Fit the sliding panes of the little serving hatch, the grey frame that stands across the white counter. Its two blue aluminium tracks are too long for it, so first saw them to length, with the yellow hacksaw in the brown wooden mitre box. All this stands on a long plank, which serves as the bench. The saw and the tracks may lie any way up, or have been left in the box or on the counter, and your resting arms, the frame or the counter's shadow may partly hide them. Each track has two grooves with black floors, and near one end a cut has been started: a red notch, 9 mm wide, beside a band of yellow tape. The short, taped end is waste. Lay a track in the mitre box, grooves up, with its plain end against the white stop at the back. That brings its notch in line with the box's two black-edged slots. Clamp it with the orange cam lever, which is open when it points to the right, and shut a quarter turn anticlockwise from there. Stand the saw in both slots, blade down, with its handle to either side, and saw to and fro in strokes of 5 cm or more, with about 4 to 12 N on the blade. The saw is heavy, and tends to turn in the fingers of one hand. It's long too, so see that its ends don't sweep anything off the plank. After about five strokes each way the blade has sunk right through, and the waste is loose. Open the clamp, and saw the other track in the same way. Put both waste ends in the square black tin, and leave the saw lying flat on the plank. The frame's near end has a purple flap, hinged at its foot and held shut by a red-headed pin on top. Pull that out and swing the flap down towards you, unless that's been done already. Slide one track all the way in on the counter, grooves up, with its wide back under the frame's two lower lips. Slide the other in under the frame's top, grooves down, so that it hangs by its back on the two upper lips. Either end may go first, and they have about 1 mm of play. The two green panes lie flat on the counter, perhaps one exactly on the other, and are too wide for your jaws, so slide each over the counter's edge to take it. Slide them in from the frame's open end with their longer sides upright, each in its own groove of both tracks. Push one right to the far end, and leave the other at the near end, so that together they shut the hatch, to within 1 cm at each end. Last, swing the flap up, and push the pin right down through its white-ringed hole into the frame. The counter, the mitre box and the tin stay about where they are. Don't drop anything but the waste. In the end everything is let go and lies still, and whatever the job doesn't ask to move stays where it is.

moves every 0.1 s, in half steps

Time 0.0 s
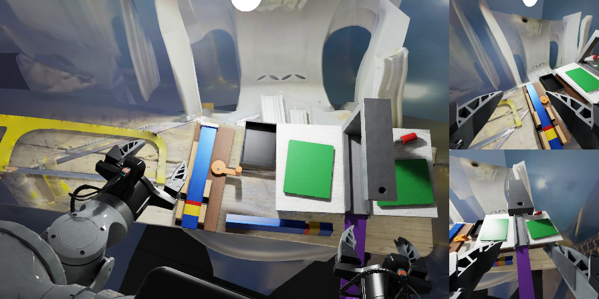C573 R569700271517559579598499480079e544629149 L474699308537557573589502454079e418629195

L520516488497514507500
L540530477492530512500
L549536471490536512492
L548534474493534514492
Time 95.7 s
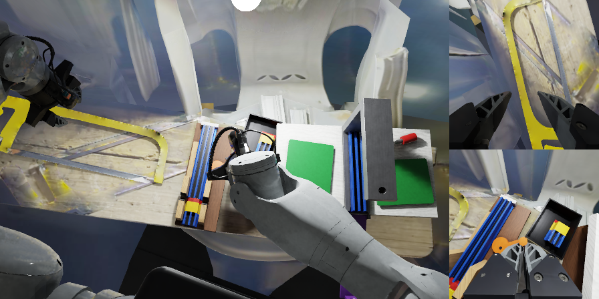C573 R509738315489590542597499526000e568652237 L415731341514599497458503410048e398625275

R483494534 L450500514498476498500
R491494524 L474498512500486500500
R491494516 L481500508500488498500
R491494514 L479500508500488498500
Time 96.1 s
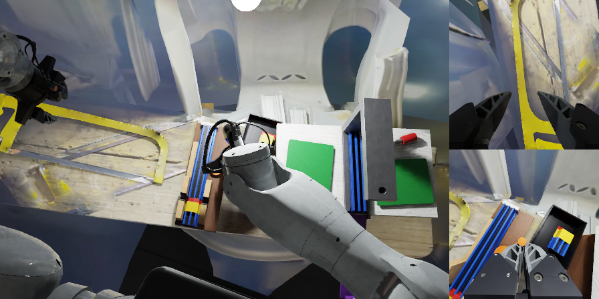C573 R506738318489590542597500526000e565651240 L409732342515599498468503405048e399625276

R491494514 L475498509500488500500
R490494512 L483498508500490498500
R492494512 L487498507498492498500
R492494510 L489498504500494498500
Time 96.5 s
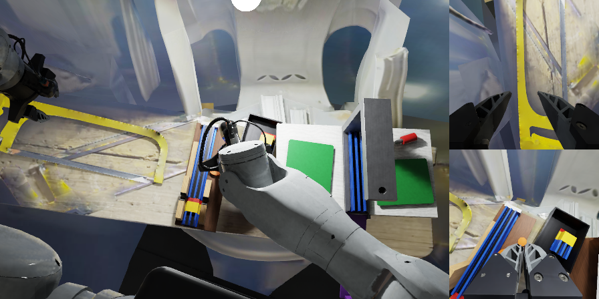C573 R505738319489590542597499526000e564651241 L405732344515599498474502403048e400626277

R494494511 L491498506500494498500
R494494511 L489500504500494500500
R494496511 L491498506500494500500
R496496509 L493498504
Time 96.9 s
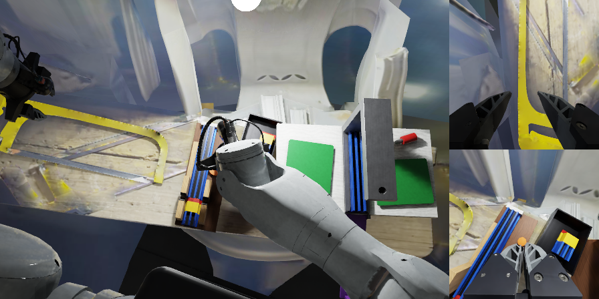C573 R504738320489590542597500526000e563651241 L403732344515599498478502403048e400626277

R498494509 L496498503
R498494509
R500494508
R500494508
R500494508
R500494508
R500494508
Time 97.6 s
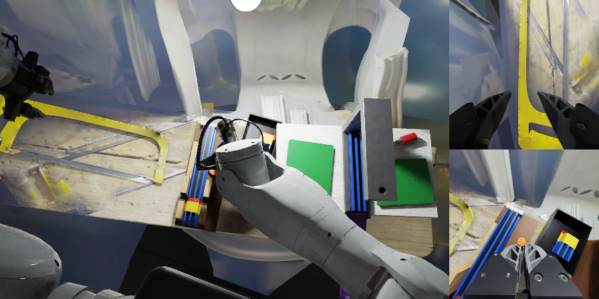C573 R504738320489590542597499526000e563651242 L403731345515599499478502402048e400626277

R499496506
R499496506
R499498504
hold
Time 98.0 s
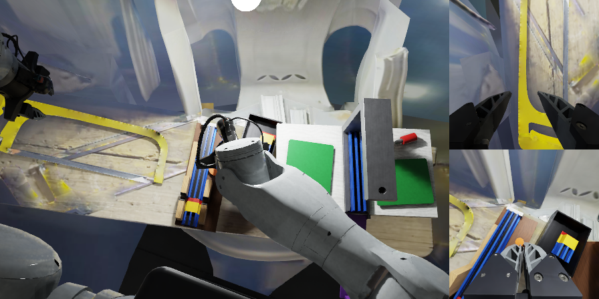C573 R504738320489590542597500525000e563651242 L403731345515599499478502402048e401627278

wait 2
L495528505500498500500
L488554511
L497562505
L503554504
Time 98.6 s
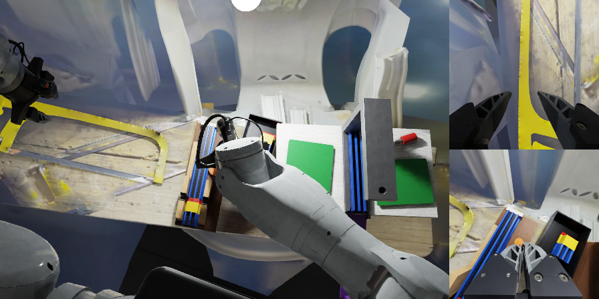C573 R504738321489590542597500525000e563651242 L402741346516599499479502402048e409632283

L502536500
L500518498
L496506501500498502460
L498504500500500500460
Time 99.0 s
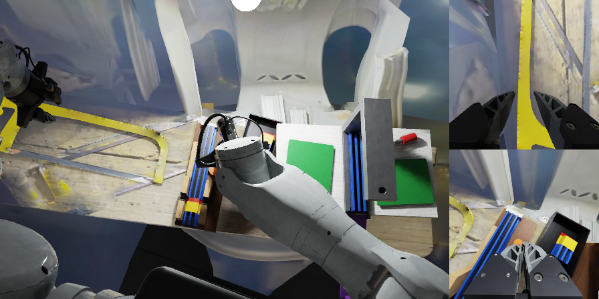C573 R504737321489590543597499525000e563651242 L403745346516599499480502402030e413634285

L498502500500500500466
L498500500500500502476
L498500498500500502476
L500500498500500500476
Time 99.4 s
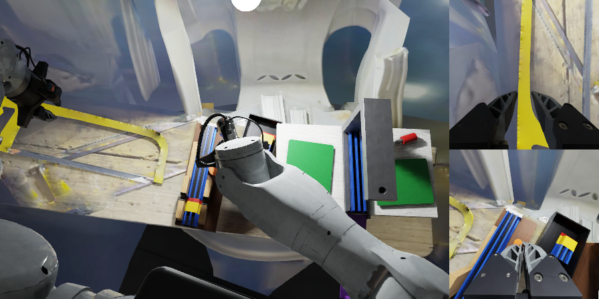C573 R504737321489590543597499525000e563651242 L403745346516599499480502402025e412633284

L503472495502502500490
L508442490504504499490
L504438489504506499490
L518448478505510497490
